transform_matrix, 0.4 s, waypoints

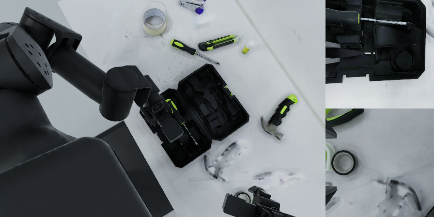R 311 -255 72, -3 3 -100, 76 65 0, 73. L 211 107 33, 2 -29 -96, -100 -6 0, 16. Camera 167 25 859, 8 14 -99, 86 -51 0
right matrix: -0.654 0.756 -0.032 0.311 0.755 0.655 0.033 -0.255 0.047 -0.003 -0.999 0.072; gripper: 0.073
left matrix: 0.059 -0.998 0.018 0.211 -0.954 -0.062 -0.295 0.107 0.295 0.000 -0.955 0.033; gripper: 0.016

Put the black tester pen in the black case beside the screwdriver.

right matrix: -0.657 0.754 -0.030 0.311 0.753 0.657 0.033 -0.255 0.045 -0.001 -0.999 0.066
left matrix: 0.068 -0.998 0.019 0.211 -0.952 -0.070 -0.299 0.107 0.300 0.002 -0.954 0.033; gripper: 0.027
